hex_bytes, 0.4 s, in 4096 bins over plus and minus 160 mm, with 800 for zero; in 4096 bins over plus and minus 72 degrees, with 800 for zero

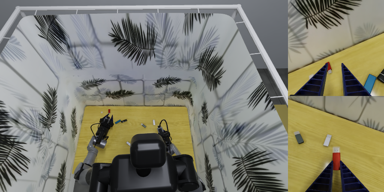R 142 1358 463, -15 57 81, 93 -19 30, 17. L -306 1339 595, 22 23 95, 91 29 -28, 33. Camera 1422, 0 86 51, 100 0 0

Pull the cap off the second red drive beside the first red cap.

AA54758A38C0981548FFF9399C064461196EAC4AA7
